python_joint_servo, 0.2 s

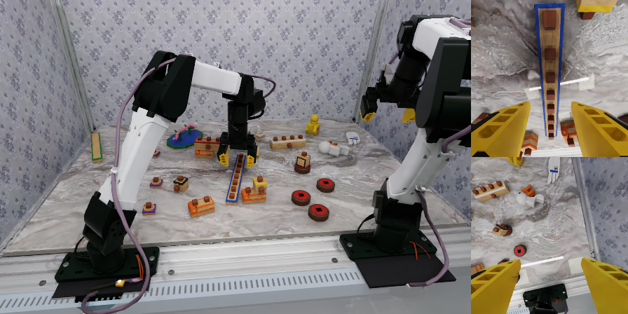R joints -21 68 72 -73 -3 -7, 237 -384 217, 37 -8 -93, -23 -97 0, 87. L joints -44 128 108 -69 0 -31, 315 5 50, 0 0 -100, -22 -97 0, 58. Camera -441 78 510, 86 -8 -50, -9 -100 0
right.servo_j([-0.368, 1.184, 1.259, -1.267, -0.060, -0.118])
right.gripper.move(0.087)
left.servo_j([-0.766, 2.242, 1.880, -1.210, 0.006, -0.533])
left.gripper.move(0.058)

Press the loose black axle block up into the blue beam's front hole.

right.gripper.move(0.088)
left.servo_j([-0.764, 2.247, 1.882, -1.209, 0.012, -0.532])
